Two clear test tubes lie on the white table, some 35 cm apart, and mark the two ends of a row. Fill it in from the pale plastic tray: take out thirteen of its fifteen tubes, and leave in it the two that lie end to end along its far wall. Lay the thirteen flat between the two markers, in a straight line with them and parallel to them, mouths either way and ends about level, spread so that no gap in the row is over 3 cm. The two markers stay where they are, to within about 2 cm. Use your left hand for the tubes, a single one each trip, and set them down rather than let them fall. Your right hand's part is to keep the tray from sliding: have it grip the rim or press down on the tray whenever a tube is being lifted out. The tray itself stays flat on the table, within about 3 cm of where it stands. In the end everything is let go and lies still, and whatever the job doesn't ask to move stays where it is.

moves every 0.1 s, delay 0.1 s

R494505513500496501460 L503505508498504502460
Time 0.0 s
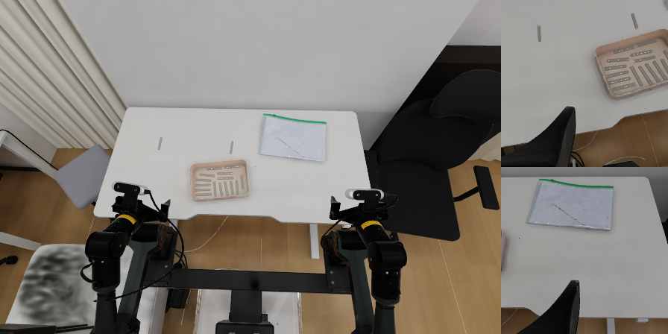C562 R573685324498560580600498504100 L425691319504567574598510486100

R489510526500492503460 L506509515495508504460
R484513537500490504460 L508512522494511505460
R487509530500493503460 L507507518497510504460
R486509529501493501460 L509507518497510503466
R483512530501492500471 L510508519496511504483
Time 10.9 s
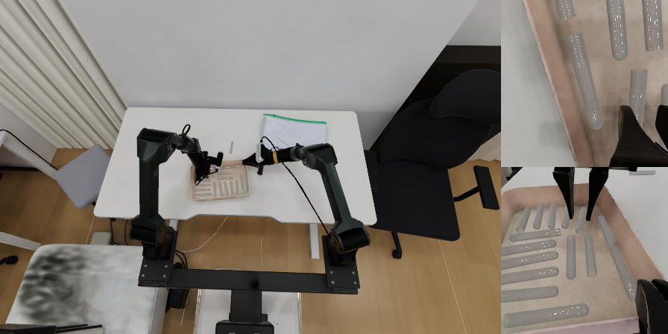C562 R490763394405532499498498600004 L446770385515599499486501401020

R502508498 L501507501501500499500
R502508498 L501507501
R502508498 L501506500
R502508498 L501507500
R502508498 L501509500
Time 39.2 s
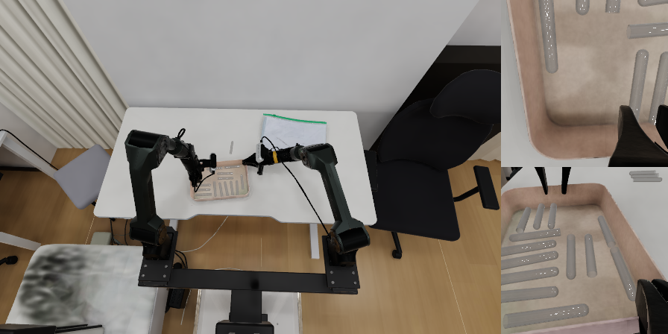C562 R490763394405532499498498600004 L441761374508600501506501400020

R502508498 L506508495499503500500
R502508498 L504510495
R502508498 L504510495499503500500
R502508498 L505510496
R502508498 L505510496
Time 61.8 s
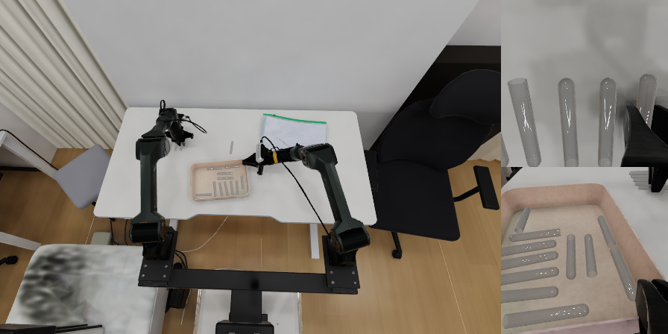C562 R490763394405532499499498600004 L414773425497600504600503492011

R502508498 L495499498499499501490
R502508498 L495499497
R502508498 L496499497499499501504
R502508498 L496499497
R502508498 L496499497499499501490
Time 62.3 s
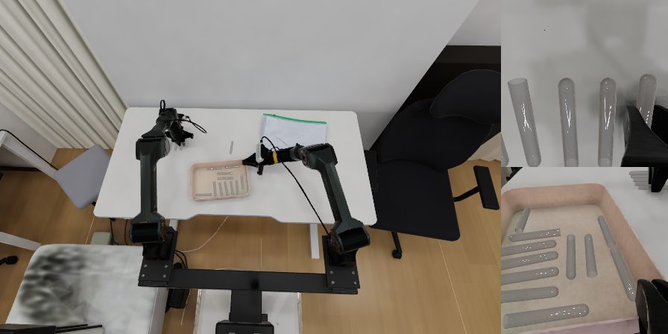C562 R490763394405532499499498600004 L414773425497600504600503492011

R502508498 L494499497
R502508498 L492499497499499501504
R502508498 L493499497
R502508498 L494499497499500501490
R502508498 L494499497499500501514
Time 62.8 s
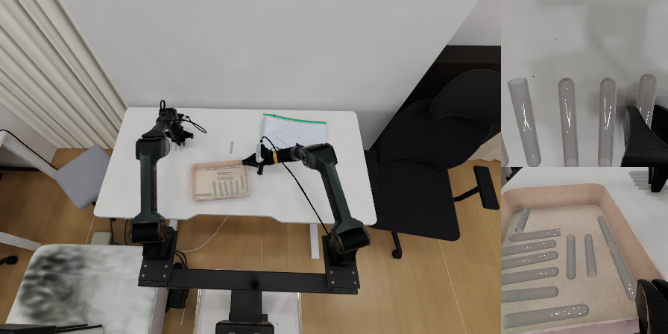C562 R490763394405532499499498600004 L414773425497600504600503492011

R502508498 L494499497499500501508
R502508498 L494499497499499501505
R502508498 L494499497
R502508498 L495499498
R502508498 L495499498
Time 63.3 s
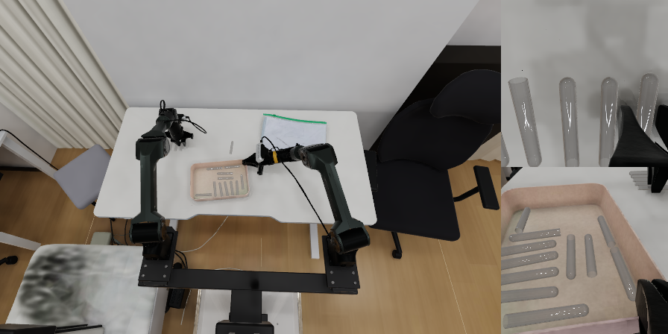C562 R490763394405532499499498600004 L414773425497600504600503492020

R502508498 L495498498
R502508498 L495485497499501501500
R502508498 L496473495499503501500
R502508498 L502465487499511500500
R502508498 L508461480500518500500
R502508498 L515470472500523499500
R502508498 L519480469501524499500
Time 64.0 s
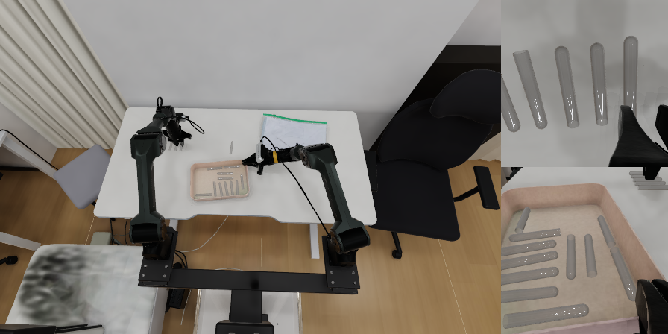C562 R490763394405532499499498600004 L414763417498600500597502476020

R502508498 L517487481502517499500
R502508498 L519491480502517499500
R502508498 L521492477502519499500
R502508498 L517493482502515499500
R502508498 L519493480502517499500
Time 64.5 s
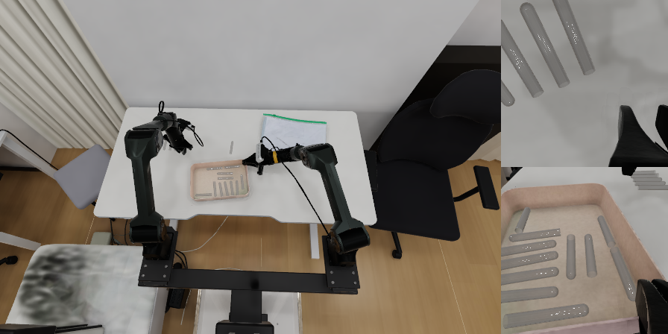C562 R490763394405532499499498600004 L419761405500600499587500451020

R502508498 L521493476502518498500
R502508498 L517493482502515498500
R502508498 L518494480502517498500
R502508498 L520494476502519499500
R502508498 L517494482502515499500
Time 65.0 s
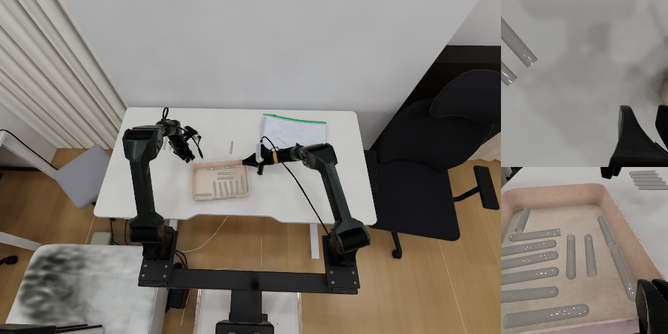C562 R490763394405532499499498600004 L425760395502600498574498433020

R502508498 L519494479502516499500
R502508498 L520494475502518499500
R502508498 L517494481502515499500
R502508498 L518495478501517498500
R502508498 L520495475501519498500
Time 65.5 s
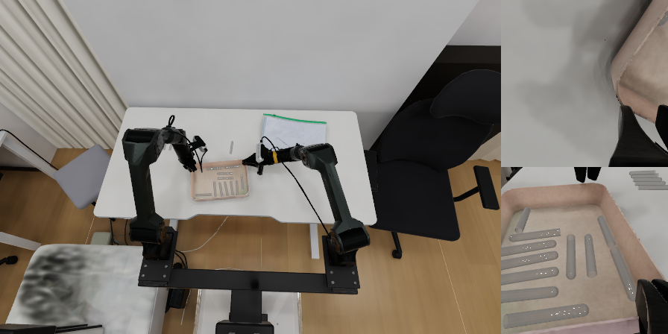C562 R490763394405532499499498600004 L430760385503600497557496418020

R502508498 L517495480501515499500
R502508498 L518496478501516499500
R502508498 L520496474502518498500
R502508498 L516496479502516499500
R502508498 L518497477501517499500
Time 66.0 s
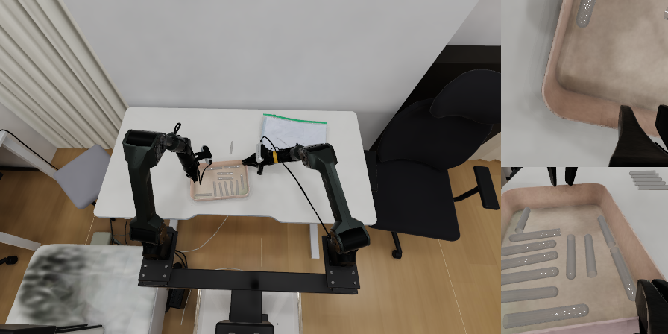C562 R490763394405532499499498600004 L436759374504600495534494406020

R502508498 L519498475501517499500
R502508498 L516498479501515499500
R502508498 L514501481501514498500
R502508498 L512503484501513498500
R502508498 L512505485501512499500
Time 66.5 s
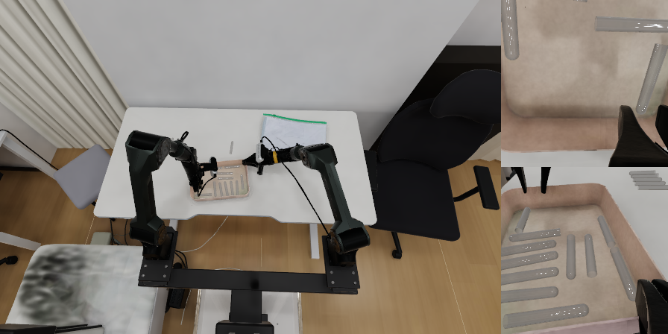C562 R490763394405532499499498600004 L441760365504600494515493401020

R502508498 L511504487501511499500
R502508498 L508503491501507499500
R502508498 L505505494500505499500
R502508498 L503507495
R502508498 L503508495
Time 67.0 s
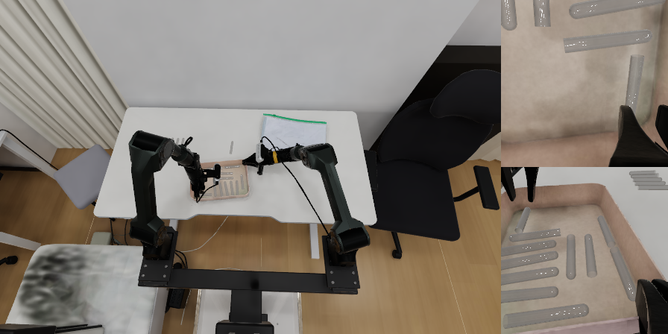C562 R490763394405532499499498600004 L444763362505600494505494400020

R502508498 L503508496
R502508498 L503509496500502500500
R502508498 L502509496
R502508498 L502505496
R502508498 L502502496
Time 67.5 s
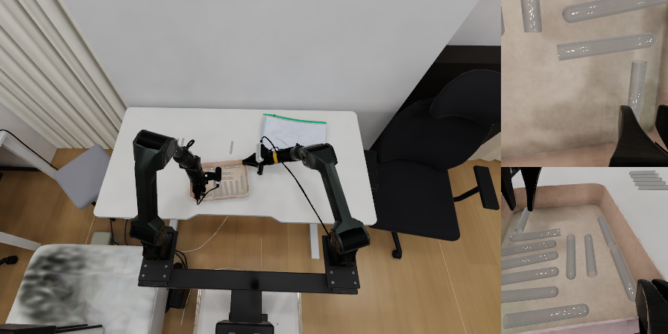C562 R490763394405532499499498600004 L444766362505600494503494400020

R502509498 L502501497
R502508498 L501500497
R502508498 L501500498
R502508498 L501500498
R502508498 L501500498
R502508498 L501500497
R502508498 L501500498
R502508498 L501500498
R502508498 L501500498
R502508498 L501500498
R502508498 L501500498
R502508498
R502508498
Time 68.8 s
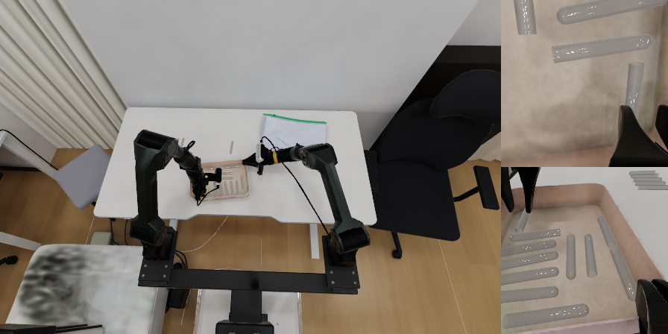C562 R490763394405532499499498600004 L445766361505600494503494400020

R502508498
R502508498
R502508498
R502508498 L500503500
R502508498 L500507500500501500500
R502508498 L500511499
R502508498 L500513499
R502508498 L500512500501501500500
R502508498 L501511501
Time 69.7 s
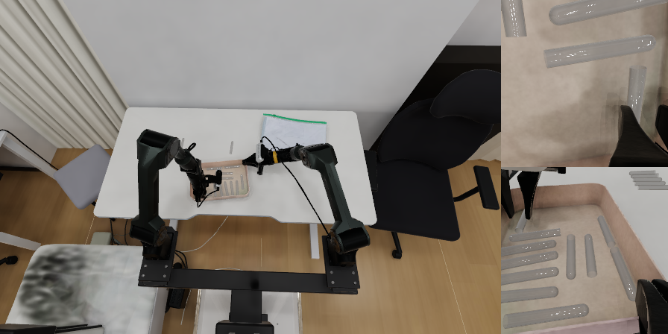C562 R490763394405532499499498600004 L444770360505600494502494400020

R502508498 L501507502
R502508498 L500504501
R502508498 L500502501500500499488
R502508498 L500501501500499499488
R502508498 L500501501500499500495
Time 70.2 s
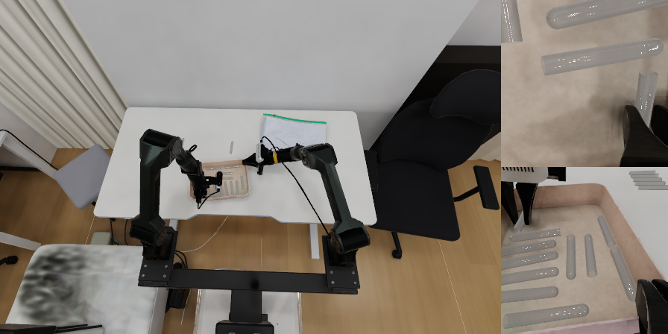C562 R490763394405532499499498600004 L445771360505600494501494400011

R502508498 L499501501
R502508498 L498501501
R502508498 L498501501
R502508498 L498489502500500500504
R502508498 L498478503
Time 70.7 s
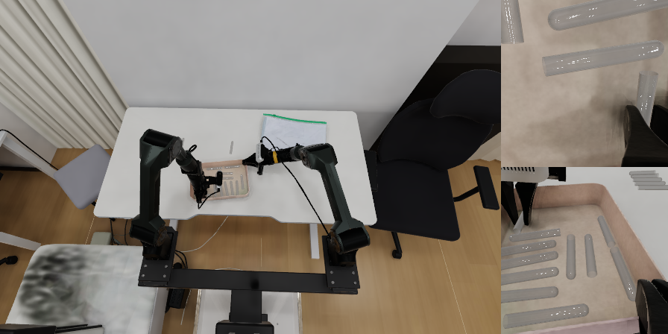C562 R490763394405532499499498600004 L445771360506600495502495400011

R502508498 L496466508501492501500
R502508498 L494460509500484501500
R502508498 L487467518499478502500
R502508498 L483476528499476501500
R502508498 L479486537499475501500
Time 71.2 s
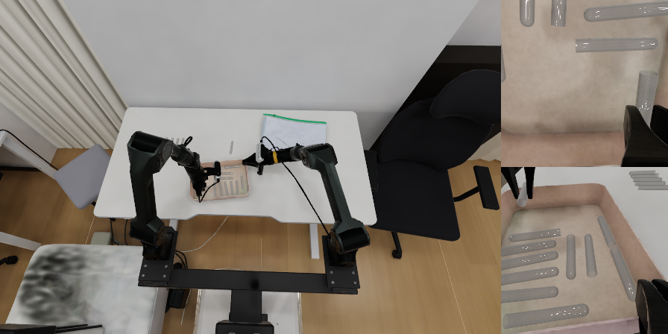C562 R490763394405532499499498600004 L444759366505600498521497402011

R502508498 L478491541500476501500
R502508498 L484496528500483502500
R502508498 L483499526499483502500
R502508498 L481500530499481502500
R502508498 L485499524499486501500
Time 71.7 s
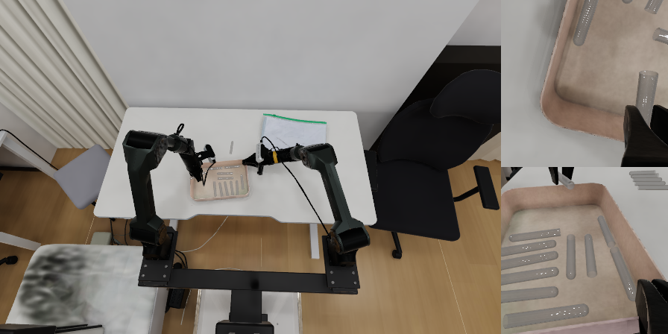C562 R490763394405532499499498600004 L439757379505600501547498412011

R502508498 L482498527499484501500
R502508498 L480499531499482501500
R502508498 L484499525499485501500
R502508498 L482498527499483502500
R502509498 L480498530499481502500
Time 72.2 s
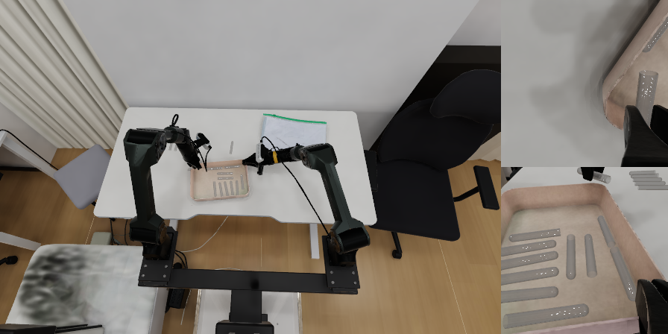C562 R490763394405532499499498600004 L434758389504600502565499424011

R502508498 L483498524499484501500
R502508498 L481498527500483501500
R502508498 L479499531499481502500
R502508498 L482498525499485502500
R502508498 L481497526499483502500
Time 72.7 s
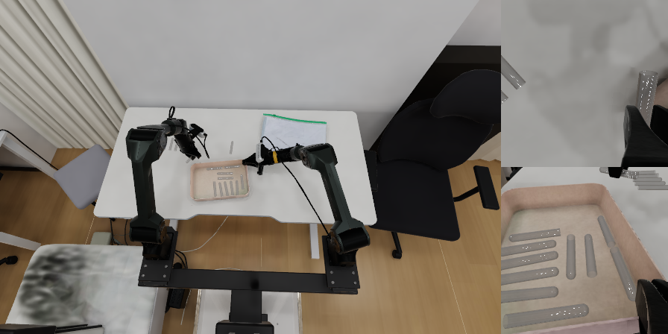C562 R490763394405532499499498600004 L430758401502600503581500441011

R502508498 L479497530500481501500
R502508498 L482498524500484501500
R502508498 L480498526500483502500
R502508498 L478499530499481502500
R502508498 L482499524499484502500
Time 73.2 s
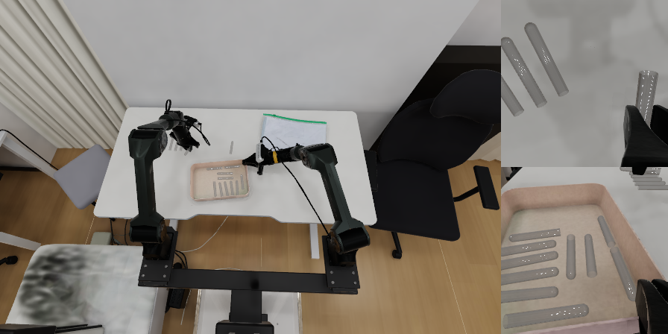C562 R490763394405532499499498600004 L426759412500600504592501460011

R502508498 L480503524499483502500
R502508498 L479508526499482502500
R502508498 L482507522500484501500
R502508498 L483511515500486501500
R502508498 L486513511500487502500
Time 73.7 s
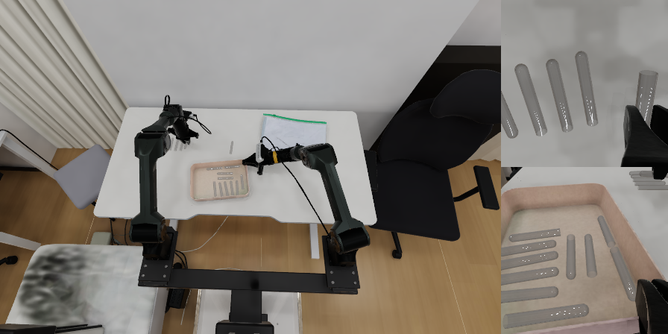C562 R490763394405532499499498600004 L422763422499600504598502480011

R502508498 L487514510500488502500
R502508498 L488511507499490502500
R502508498 L489508505499493501500
R502508498 L490505503500496501500
R502508498 L491504502
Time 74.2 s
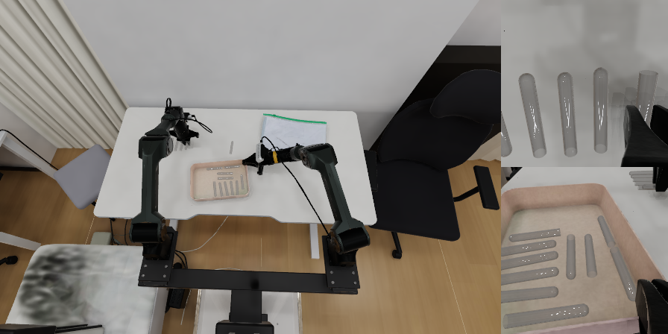C562 R490763394405532499499498600004 L421770424498600503599503490011

R502508498 L491504503
R502508498 L492504503
R502508498 L493502502
R502508498 L495500501
R502508498 L495500501
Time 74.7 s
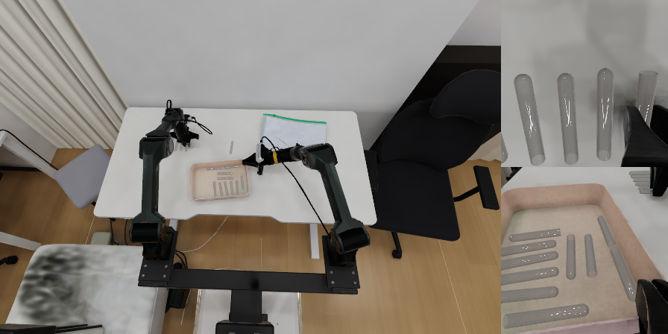C562 R490763394405532499499498600004 L421772423498600502599503490011

R502508498 L495500501
R502508498 L494500501
R502508498 L494499500
R502508498 L493500500
R502508498 L493500500
R502508498 L494499500
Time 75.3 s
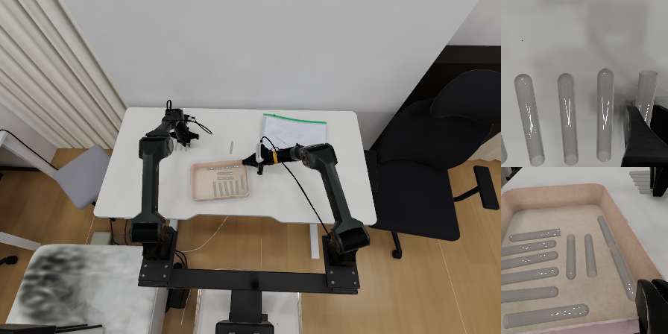C562 R490763394405532499499498600004 L421772423498600503600503491011

R502508498 L494499500
R502508498 L494500500
R502508498 L493500500
R502508498 L493499500
R502508498 L493499500
R502508498 L494500500
R502508498 L494499500
R502508498 L494499500
R502508498 L493500500
R502508498 L493499500
R502508498 L493499500
R502508498 L494500500
R502508498 L494499500
R502508498 L494499500
R502508498 L493499500
R502508498 L493500500
R502508498 L494499500
R502508498 L494499500
R502508498 L491499500
R502508498 L488499500
R502508498 L489500501
R502508498 L490499500
R502508498 L490499500500498501514
R502508498 L490499501500498501508
R502508498 L491499501
R502508498 L492499501
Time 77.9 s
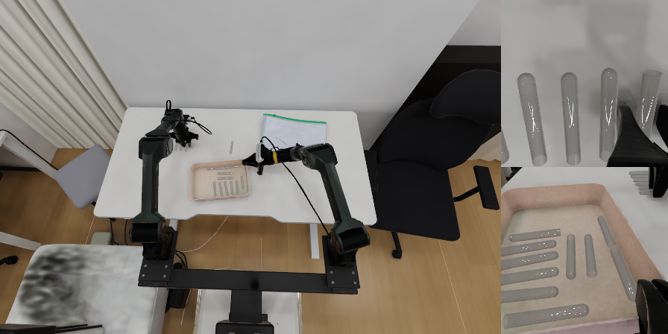C562 R490763394405532499499498600004 L420773423498600502600503491020

R502508498 L493498502
R502508498 L493498501
R502508498 L493498502
R502508498 L493485501
R502508498 L494472500
R502508498 L504463486500497501500
R502508498 L514457474500495502500
R502508498 L520469468501494502500
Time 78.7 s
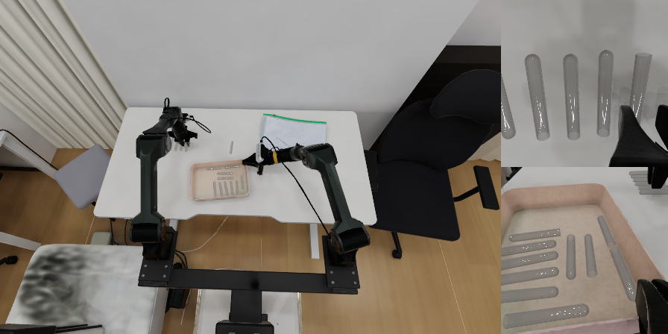C562 R490763394405532499499498600004 L421764418497600500600503494020

R502508498 L525482471503496502500
R502508498 L525490472503496501500
R502508498 L515493483503497501500
R502508498 L515493483503497501500
R502508498 L517493480503497501500
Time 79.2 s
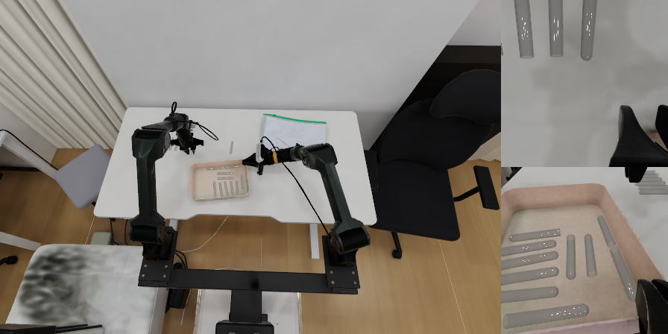C562 R490763394405532499499498600004 L431761404496600500600504498020

R502508498 L522493474503496501500
R502508498 L516494484503497501500
R502508498 L516494484503497501500
R502508498 L518494481503497501500
R502508498 L522494474502496501500
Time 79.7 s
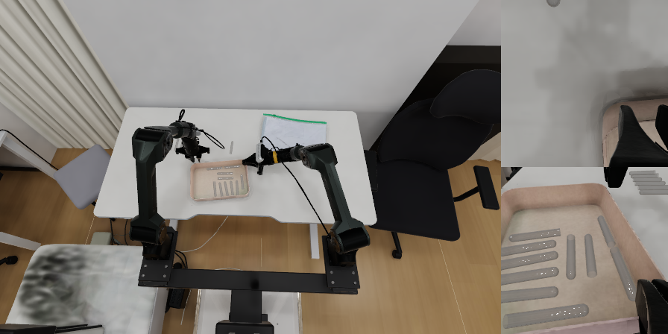C562 R490763394405532499499498600004 L439760393495600500600505502020

R502508498 L516495483502497501500
R502508498 L517495483502497501500
R502508498 L519495480503497501500
R502508498 L523495473503496501500
R502508498 L517495482503497500500
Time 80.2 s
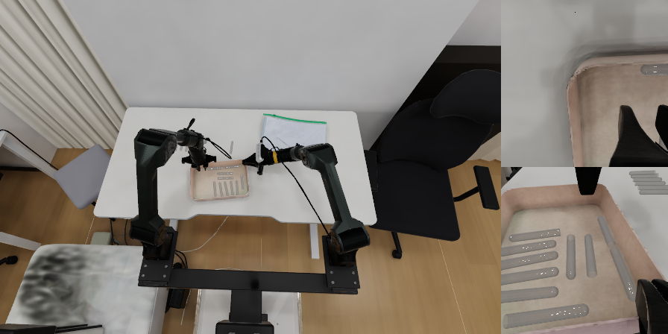C562 R490763394405532499499498600004 L448759381494600500600506506020

R502508498 L517496483503497500500
R502508498 L519497480502497500500
R502508498 L523497476502496500500
R502508498 L516497484502497500500
R502508498 L513501488502497500500
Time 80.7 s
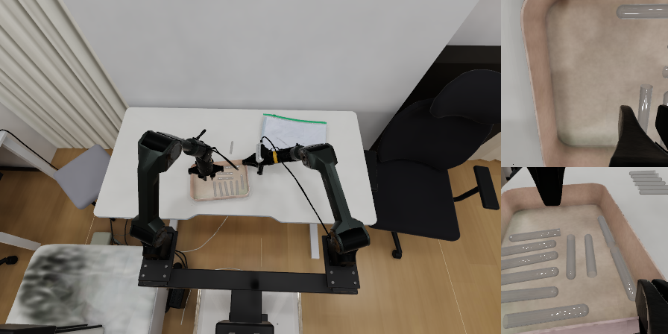C562 R490763394405532499499498600004 L456759370493600499599507509020

R502508498 L512504490503498500500
R502508498 L512506490502498500500
R502508498 L510506491
R502508498 L506505494
R502508498 L503507497
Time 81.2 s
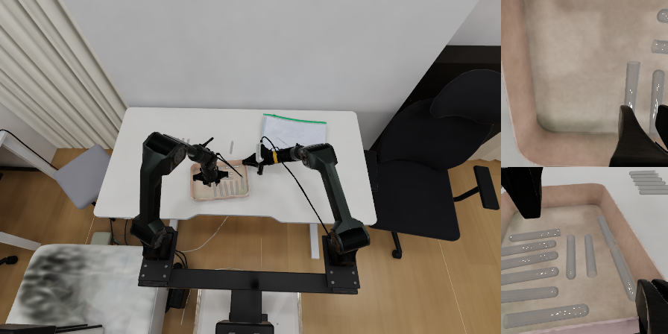C562 R490763394405532499499498600004 L460761365493600501599507512020

R502508498 L502508499
R502508498 L501509500
R502508498 L500509501
R502508498 L500509501
R502508498 L500508500
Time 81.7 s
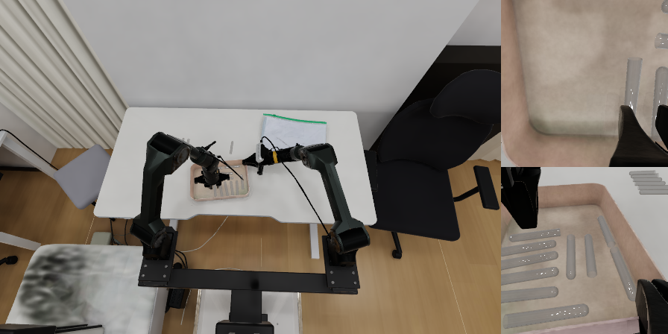C562 R490763394405532499499498600004 L460765364493600501599507512020

R502508498 L500505501
R502508498 L500502502
R502508498
R502508498
R502508498
R502508498
R502508498
